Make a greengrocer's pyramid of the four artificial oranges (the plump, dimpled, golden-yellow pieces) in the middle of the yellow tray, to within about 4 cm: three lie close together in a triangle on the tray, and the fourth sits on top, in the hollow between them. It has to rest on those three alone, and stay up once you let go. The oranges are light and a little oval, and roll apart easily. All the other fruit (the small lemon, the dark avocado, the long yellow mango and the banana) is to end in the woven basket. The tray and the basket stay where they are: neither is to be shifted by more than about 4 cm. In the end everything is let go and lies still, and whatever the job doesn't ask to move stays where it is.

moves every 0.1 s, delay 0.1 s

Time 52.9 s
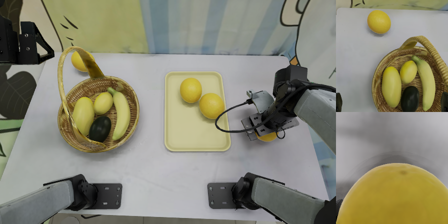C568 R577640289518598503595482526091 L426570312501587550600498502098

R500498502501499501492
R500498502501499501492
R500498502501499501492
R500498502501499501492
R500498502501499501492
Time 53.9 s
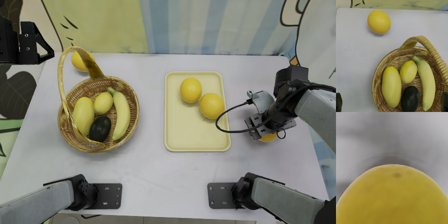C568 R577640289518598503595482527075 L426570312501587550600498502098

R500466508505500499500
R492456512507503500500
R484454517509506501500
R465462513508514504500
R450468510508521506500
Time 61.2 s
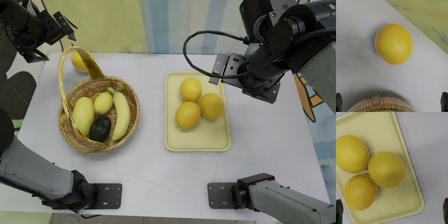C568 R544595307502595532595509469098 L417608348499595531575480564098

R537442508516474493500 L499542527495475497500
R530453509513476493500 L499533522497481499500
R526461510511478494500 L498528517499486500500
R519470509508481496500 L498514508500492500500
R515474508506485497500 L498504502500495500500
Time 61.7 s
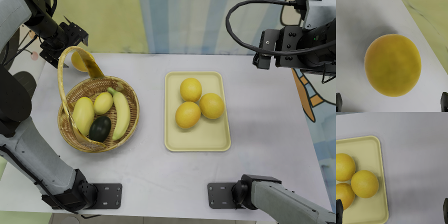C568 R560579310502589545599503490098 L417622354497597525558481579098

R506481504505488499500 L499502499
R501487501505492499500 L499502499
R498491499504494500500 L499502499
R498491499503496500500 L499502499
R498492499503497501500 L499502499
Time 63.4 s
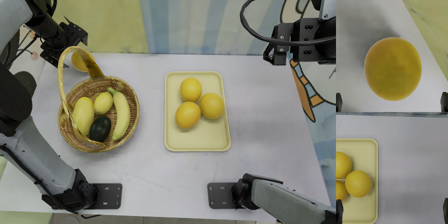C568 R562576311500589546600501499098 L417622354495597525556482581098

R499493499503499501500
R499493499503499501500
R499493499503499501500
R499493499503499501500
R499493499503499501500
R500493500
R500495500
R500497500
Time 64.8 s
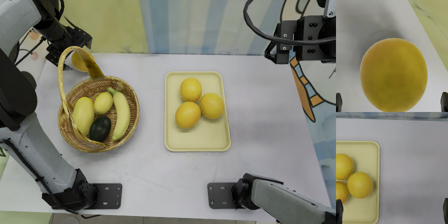C568 R562575311499587548600502500098 L418629356494598521557487581098

L495528510499499503500
L493523505499499502500
L495509502500499501500
L497503500
L497499500501500500495
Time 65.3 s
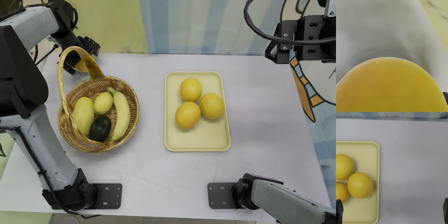C568 R562575311499587549600502500098 L418641359491598517557491581098

L497498500501500500495
L497498500501500500492
L497498499501500500492
L497498499501500500492
L497497499500500500492
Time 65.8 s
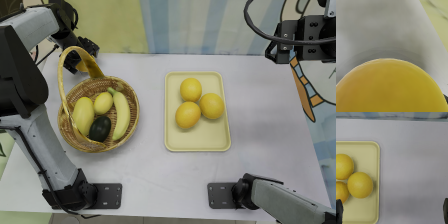C568 R562575311499587549600502500098 L418642359491598517557491581085

L497496500501500500492
L497495501501500500492
L497496500501500500492
L497495501501500500492
L497495501501500500492
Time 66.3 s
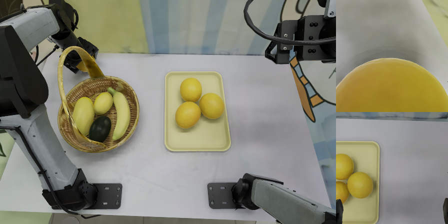C568 R562575311499587549600502500098 L418642359491598517557491581075

L497495501501500500492
L497495501501500500495
L497495501501500500506
L498475502503501500500
L499455504505502499500
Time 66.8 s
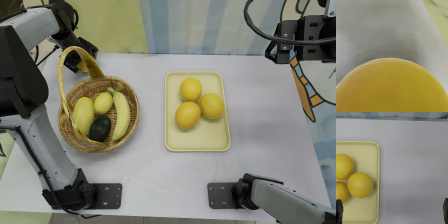C568 R562575311499587549600502500098 L418642359491598517557491581073

L505433502510510498500
L511416502515518498500
L524408498518529497500
L535408495520537498500
L547413499520544501500
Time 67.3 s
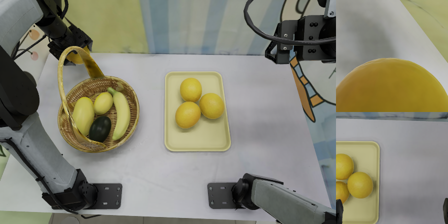C568 R562575311499587549600502500098 L421619355497596526572484567073

L560416502518548504500
L571437505512549508500
L575454505508547511500
L577471489505542511500
L577484478502537510500
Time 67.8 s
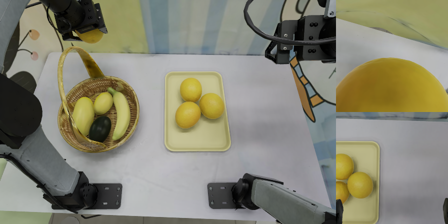C568 R562575311499587549600502500098 L449598356509593535598486513073

L573497468500531508500
L569500464501527507500
L565503460501523504500
L564503460501520502500
L565511459498518501500
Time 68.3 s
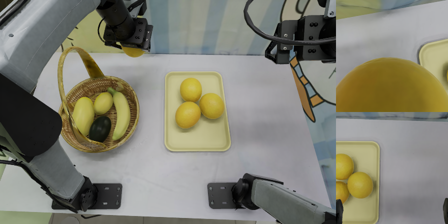C568 R562575311499587549600502500098 L477603343512596526597494478073

L567519460495517501500
L569516460494516499500
L571513461493516497500
L565513464492514497500
L561509467493512496500
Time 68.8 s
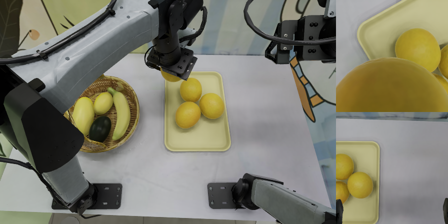C568 R562575311499587549600502500098 L508612325515598514587494451073

L553507473495510495500
L547508478496508494500
L529517483496505496500
L515524488496502497500
L503514494497500498500
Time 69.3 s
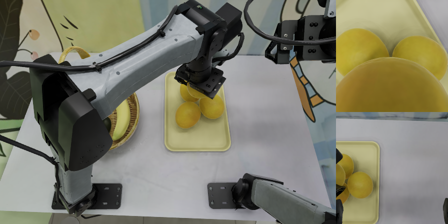C568 R562575311499587549600502500098 L522617318519598509581490443073

L498501497498500499500
L501493500
L502493499
L503493499
L503493499
L502493499
L502493499
L502493499
L502493499
L502493499
L503493499
L503493499
L502493499
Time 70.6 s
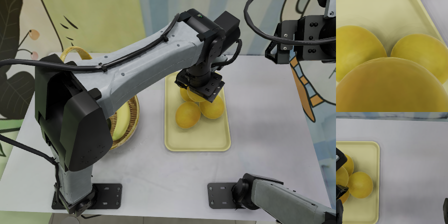C568 R562575311499587549600502500098 L522620317518598507581489443074

L502493500
L502493500
L502493500
L502493500
L502493500
L501493500
L501494500
L501494500
L501494501
L501494501
L501495501
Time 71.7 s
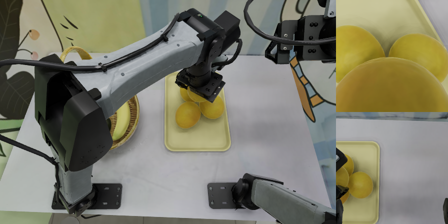C568 R562575311499587549600502500098 L522620317519598507581488442074

L500495500
L500495500
L500499497495494501500
L499502494489489502500
L501506493485486503500
L501517492482484506500
L499527493486488506500
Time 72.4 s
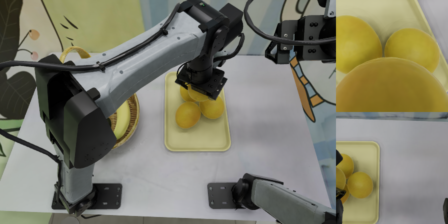C568 R562575311499587549600502500098 L522617314516599497587485452074

L500530497492492504500
L499520498496496502500
L498514498498498502500
L498512498498499502500
L498512499498499502500
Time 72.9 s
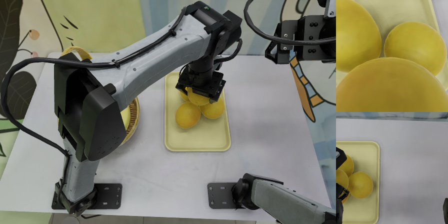C568 R562575311499587549600502500098 L522620313515599493589484458074

L498512499498499502500
L498511499498499502500
L498512499498499502500
L498512499498499502500
L498512499498499502500
L498512499498499502500
L498511499498499502500
L498511498498499502500
L498509499
L498509499
L499508499
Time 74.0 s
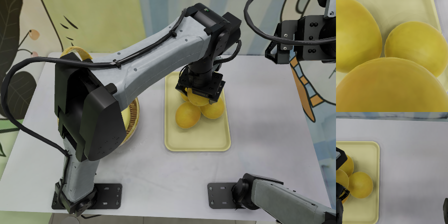C568 R562575311499587549600502500098 L522621313514599493590484458074

L499507499
L499507499
L499507500
L499507500
L499507499
L499507499
L499507499
L499507499
L499507499
L499506500
L499506500
L499506500
L499509499
L498512499
L498514499
L498513499
L499511500
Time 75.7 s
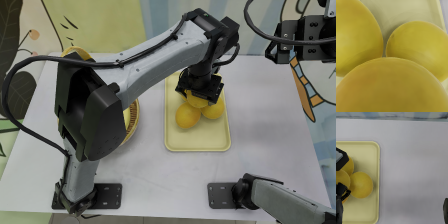C568 R562575311499587549600502500098 L522624313514599493590484459074

L498509500
L498507500
L498507500
L498506500
L498505499
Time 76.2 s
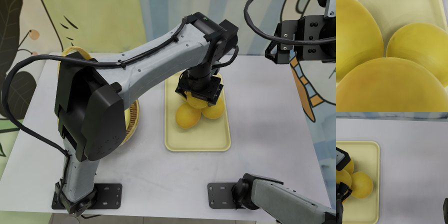C568 R562575311499587549600502500098 L522625313514599493590484459074

L498505499499500501525
L497505499499500501525
L498505500499500501514
L498504500
L499503500
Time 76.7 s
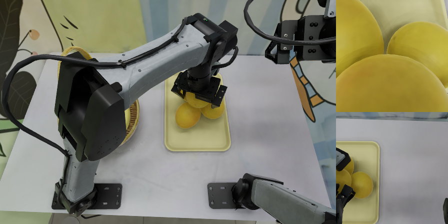C568 R562575311499587549600502500098 L522626312514599492590484459097

L499503500
L497488503500500500500
L494473506501500499500
L493459508504500498500
L493452509506500498500
L489451494508501500500
L486451483510502501500
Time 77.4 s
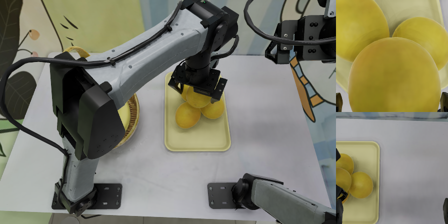C568 R562575311499587549600502500098 L519615313513599492591485461097

L473458491513501501500
L464466500515501502500
L448478511516500504500
L439486519516499506500
L436488518515500507500
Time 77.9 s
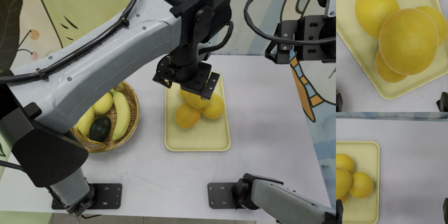C568 R562575311499587549600502500098 L505604311513599506591490460097

L442487516515501507500
L455486511513503506500
L463486508510503505500
L479489505507503504500
L491493502504503502500
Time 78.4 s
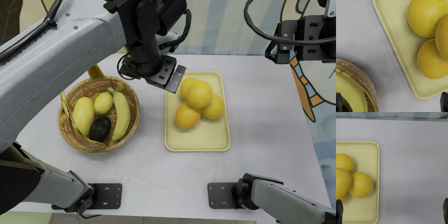C568 R562575311499587549600502500098 L489600315509598517592498461097

L497495501503503502500
L497496501503502502500
L497496501503502502500
L496496501502501502500
L496496502502501502500
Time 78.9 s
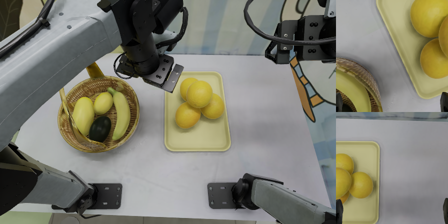C568 R562575311499587549600502500098 L489600315509598518592499460097

L496496502503501502500
L496496502503502502500
L496496501502501502500
L496496501502501502500
L496496501503501502500
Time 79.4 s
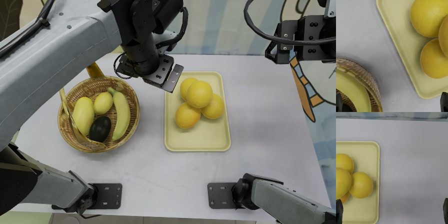C568 R562575311499587549600502500098 L489600315509598518592499460097

L496496502503501502500
L496496502503501502500
L496496502502501502500
L496496502502501502500
L496496502503501502500
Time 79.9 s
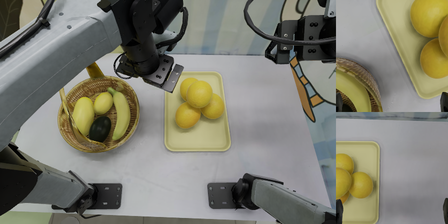C568 R562575311499587549600502500098 L489600315509598518592499460097

L497496501503501502500
L496496501502501502500
L496496502502501502500
L496496502503501502500
L496496502503501502500
L496496501502501502500
L496496502502501502500
L496496502503501502500
L496496501503501502500
L496496501503501502500
L496496502502501502500
L496496502502501502500
L496496502503501502500
L497496501503501502500
L496496501502501502500
L496496502502501502500
L496496502503501502500
L496496501503501502500
L496496501502501502500
L496496502502501502500
done
